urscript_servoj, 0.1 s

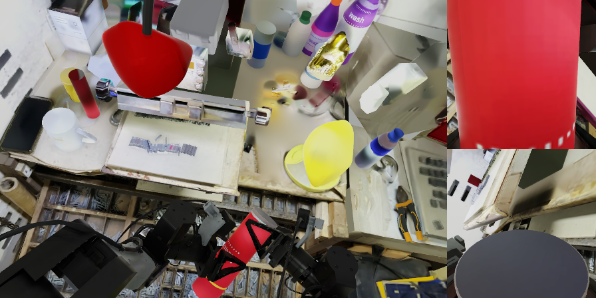R joints 7 107 26 64 -51 43, 349 -60 90, 52 83 -19, 38 -42 -82, 72. L joints -23 109 30 45 49 -17, 282 -32 41, 19 -91 -37, -65 -40 65, 64. Camera 143 50 732, 50 2 -87, 26 -96 13
servoj([0.1171, 1.8721, 0.4476, 1.1157, -0.8817, 0.7529]) # right
rq_move(69) # right
servoj([-0.4066, 1.9089, 0.5234, 0.7845, 0.8538, -0.2915]) # left
rq_move(89) # left

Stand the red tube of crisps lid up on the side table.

servoj([0.1164, 1.8704, 0.4446, 1.1158, -0.8812, 0.7517]) # right
rq_move(104) # right
servoj([-0.4064, 1.9077, 0.5233, 0.7857, 0.8521, -0.2915]) # left
rq_move(106) # left
